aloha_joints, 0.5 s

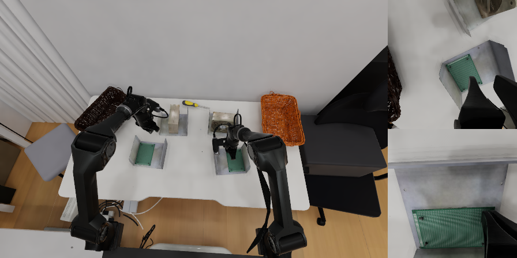R joints 18 143 -85 0 34 -82, 397 -182 22, 0 0 -100, 99 12 0, 3. L joints -11 128 -95 0 59 17, 433 212 163, 0 0 -100, -52 -86 0, 29. Camera 0 -25 1021, 46 2 -89, 5 -100 0
[-0.193, 2.234, -1.667, -0.002, 1.031, 0.289, 0.29, 0.307, 2.491, -1.490, -0.001, 0.601, -1.438, 0.03]

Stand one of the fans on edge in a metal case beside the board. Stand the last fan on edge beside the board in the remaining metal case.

[-0.245, 2.298, -1.797, 0.020, 1.027, 0.107, 0.90, 0.310, 2.404, -1.477, -0.011, 0.679, -1.428, 0.88]
